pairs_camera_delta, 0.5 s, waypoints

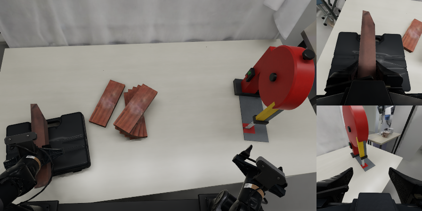R 332 171 707, 55 -48 69, 78 60 -20, 100. L -392 148 748, -26 -13 96, 95 -19 24, 40. Camera 869, 10 -44 -89

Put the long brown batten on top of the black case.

R: position x=+0 y=+0 z=+0 rotation rx=+0.1 ry=+0.0 rz=+0.0 | L: position x=+2 y=+4 z=+14 rotation rx=-0.2 ry=+0.7 rz=+0.3 grip=-20
